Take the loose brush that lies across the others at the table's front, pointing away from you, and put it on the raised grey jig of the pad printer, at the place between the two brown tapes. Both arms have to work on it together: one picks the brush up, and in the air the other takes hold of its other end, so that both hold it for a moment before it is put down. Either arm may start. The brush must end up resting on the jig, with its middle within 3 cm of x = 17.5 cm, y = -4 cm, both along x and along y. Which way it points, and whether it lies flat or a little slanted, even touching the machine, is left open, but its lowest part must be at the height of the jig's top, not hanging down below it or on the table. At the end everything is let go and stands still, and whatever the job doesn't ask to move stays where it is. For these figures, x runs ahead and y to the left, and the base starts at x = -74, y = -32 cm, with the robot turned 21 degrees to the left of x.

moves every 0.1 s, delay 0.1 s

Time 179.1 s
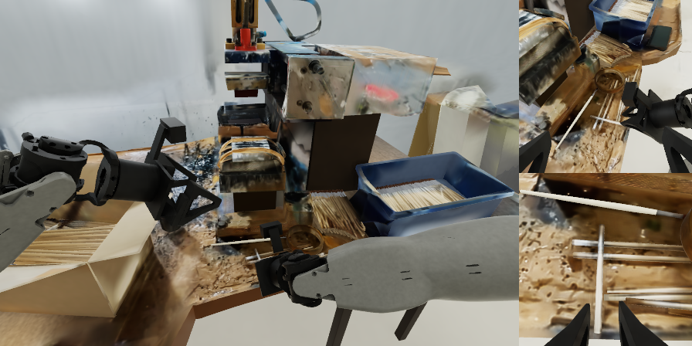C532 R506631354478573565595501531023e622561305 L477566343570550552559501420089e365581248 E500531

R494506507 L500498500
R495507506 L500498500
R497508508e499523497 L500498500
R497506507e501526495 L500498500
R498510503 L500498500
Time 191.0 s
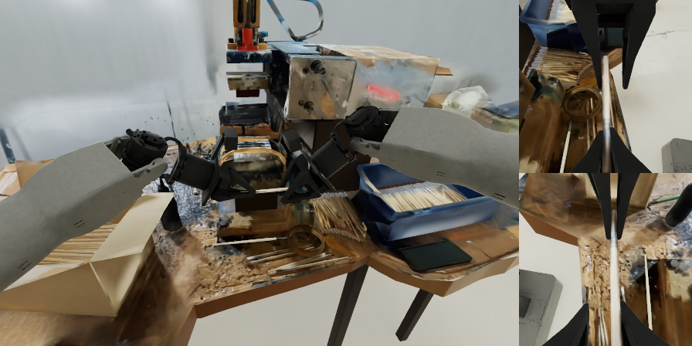C532 R514582359426566487483500599024e636553296 L498578358586549515518499402006e381582275 E500531

R529497498e518505485 L494467525500497501495
R528499489 L492468534502495502495e507477517
R531506482 L486474543503492503495e506476516
R528506482 L483474542503493502495
R517500492 L489478535501496501495
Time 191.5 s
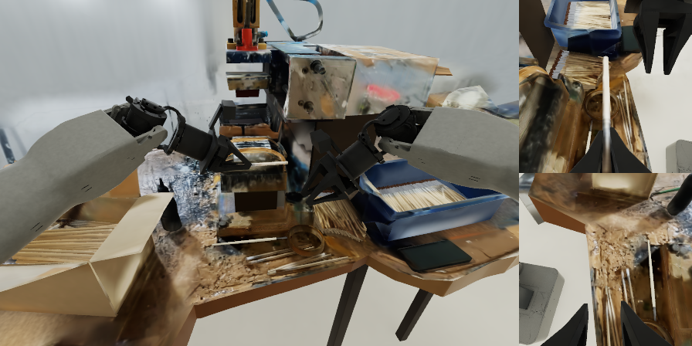C532 R527582355426566487483500598026e644554289 L493566373583551522525500403006e385575283 E500531

R507499497 L493485535500497501495
R501498499 L494490534500497502495
R498498499 L492492536500497502495e512482516
R499498500 L491492536e513482516
R499498500 L491491536501498500495
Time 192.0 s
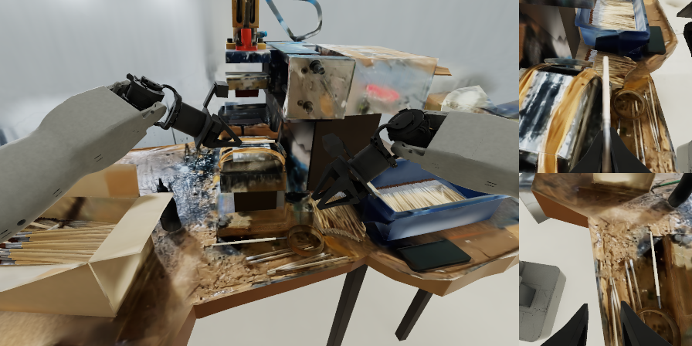C532 R530582355426566488484500599026e647555286 L488564390580554524530499404006e390570289 E500531

R499497500 L496491523
R500498500 L499498517
L500503516
L498505520
L499503515
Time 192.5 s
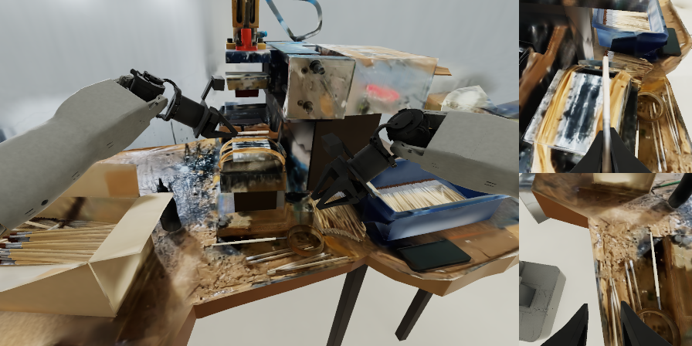C532 R530582355426566488484500599026e647555286 L486564401580553526531500405006e395568294 E500531

R500498500 L499499512
L499498510
L500499509
L501499506
L501502504e502493502
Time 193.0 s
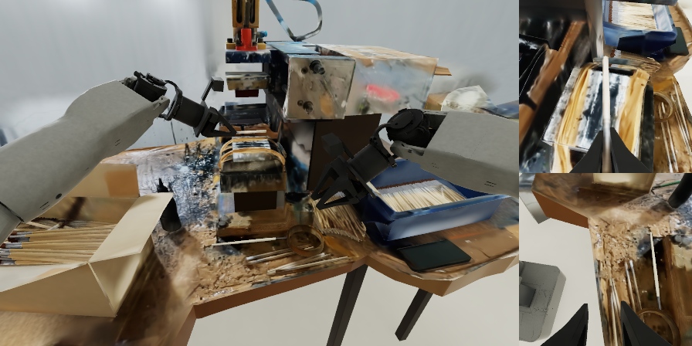C532 R530582355426566488484500599026e647555286 L485566406580553527531500405006e398567297 E500531

R500498500 L501503502e501494501
L500502502
L500498502
L499498501
L500497501
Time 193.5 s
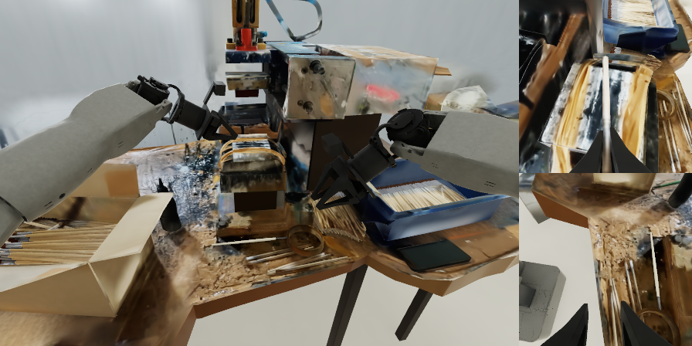C532 R530582355426566488484500599026e647555286 L485568406580554526530500405006e398567297 E500531

L500497501
R500498500 L500498500
R500498500 L501498500
R500498500 L500498500
R500498500 L500497501
R500498500 L500497501
R500498500 L501498500
R500498500
R501498500 L500498500
R500498500 L500498500
R500498500 L502501500
R500498500 L504504501
R500498500 L505505501
L505507501
R501498500 L504508501
R500498500 L503508501499500499495
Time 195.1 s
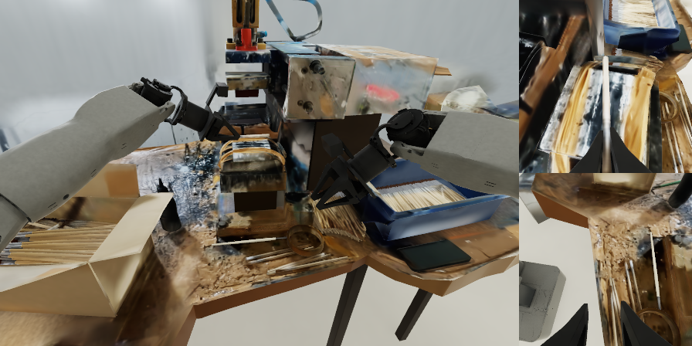C532 R530582355426566488484500599026e647555286 L487569407580553526530501405006e399567298 E500531

R500498500 L502506501
R500498500 L501504500
R500498500 L501501500
R500498500
R500498500
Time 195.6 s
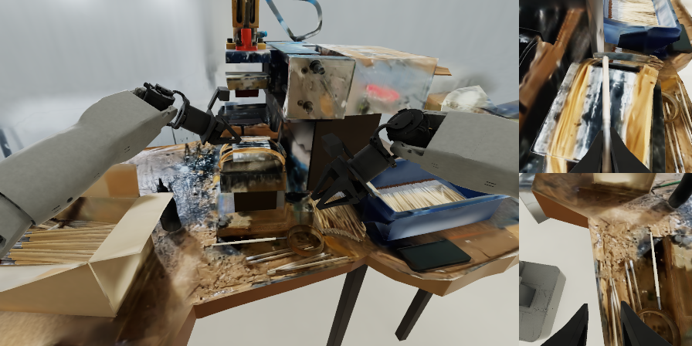C532 R530582355426566488484500599026e647555286 L488571407581553526530500405006e399569298 E500531

R500498500
R500498500
R500498500
R500498500
R500498500
R500498500
R500498500
R500498500
R500498500 L500498500
R500498500 L499500501
R500498500 L499502501
R500498500 L499502500500500500514
R500498500 L500500500500500500513
R500498500 L500498500500500500512
R500498500 L499498500
R500498500 L499497500
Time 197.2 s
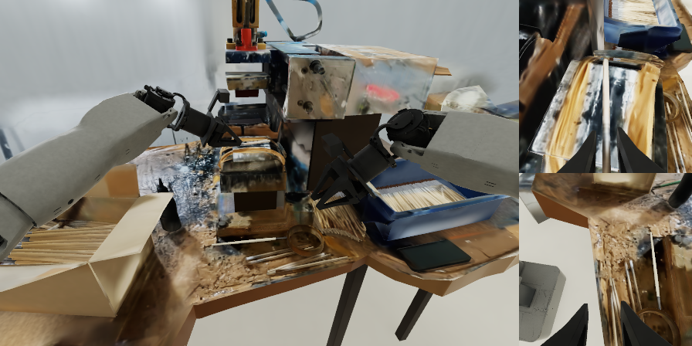C532 R530582355426566488484500599026e647555286 L488572407581553526530500405017e399568297 E500531

R500498500 L499497500
R501498500 L499498500
R500498500 L493481497
R500498500 L485465494
R500498500 L478455491
R500498500 L472448490
R500498500 L479466494
R500498500 L490486498
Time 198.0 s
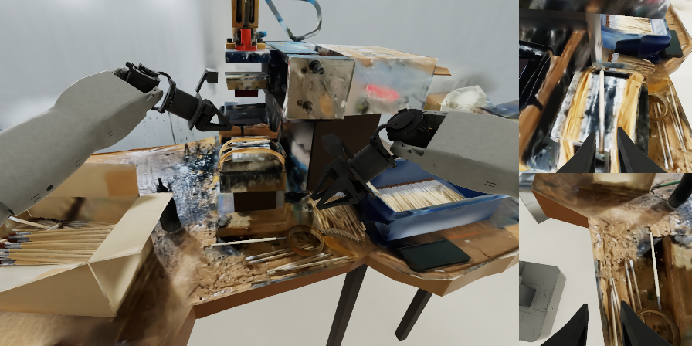C532 R530582355426566488484500599026e647555286 L479556404581552527531501405017e396563296 E500531

R500498500 L498499499
R500498500 L502504499
R500498500 L502501499
R500498500
R500498500 L500498499
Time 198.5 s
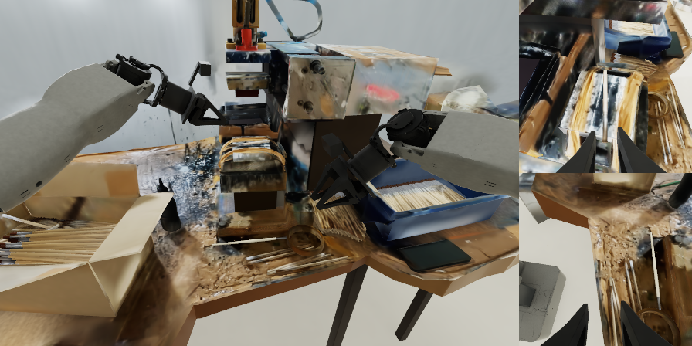C532 R530582355426566488484500599026e647555286 L479557404581552527531500405017e394562295 E500531

R500498500 L500498500
R500498500 L500498500
R500498500 L500498500
R500498500 L500498500
R500498500 L499498500
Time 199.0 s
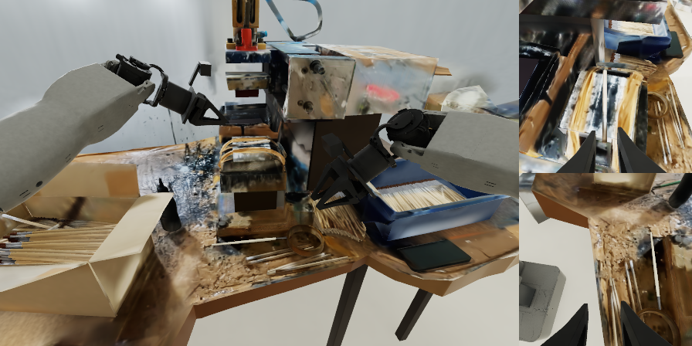C532 R530582355426566488484500599026e647555286 L479557404581552527531500405017e395562295 E500531

R500498500 L500498500
R500498500 L500498500
R500498500 L500498500
hold
R500498500 L500498500
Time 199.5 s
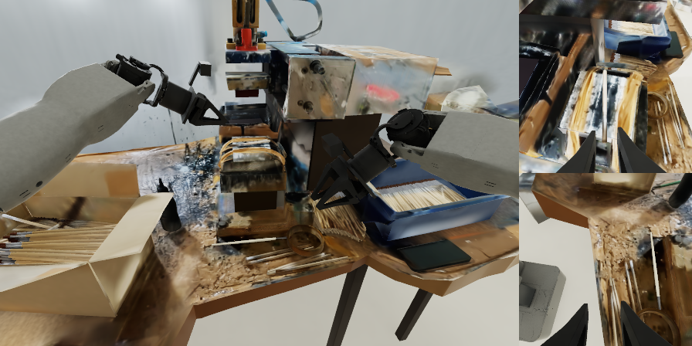C532 R530582355426566488484500599026e647555286 L479557404581552527531500405017e395562295 E500531

R500498500 L500498500
R500498500 L500498500
R500498500 L500498500
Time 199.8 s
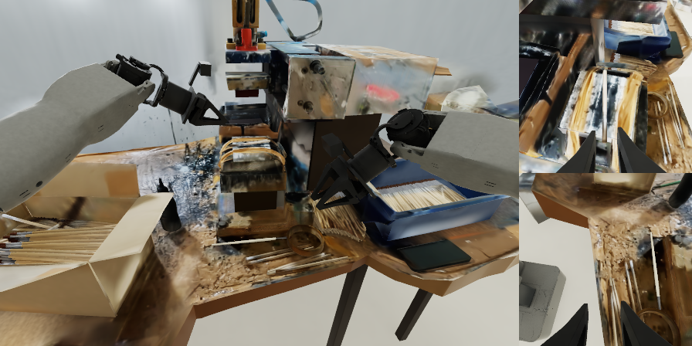C532 R530582355426566488484500599026e647555286 L479557404581552527531500405017e395562295 E500531

R500498500 L500498500
R500498500 L500498500
R500498500 L500498500
R500498500 L500498500
done
